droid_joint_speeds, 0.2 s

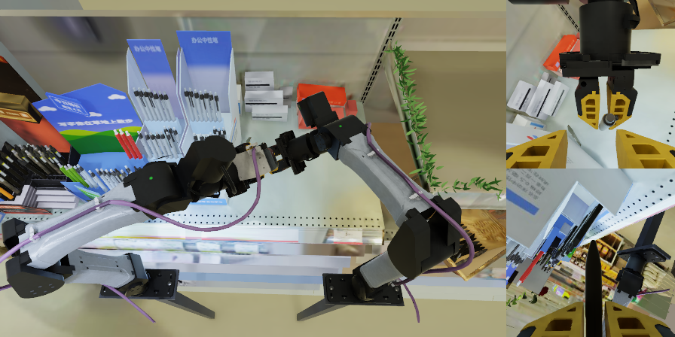R joints 27 90 80 -52 -45 93, 265 -39 352, -3 78 -62, -81 -39 -45, 9. L joints -62 75 78 -36 -14 24, 220 -14 440, 60 -61 -52, -79 -40 -46, 29. Camera -121 -28 1033, 48 3 -88, 3 -100 -2

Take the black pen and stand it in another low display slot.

[0.01, -0.01, -0.02, 0.02, 0.04, 0.03, 1.00, 0.01, -0.01, -0.02, 0.02, 0.00, -0.01, 0.68]
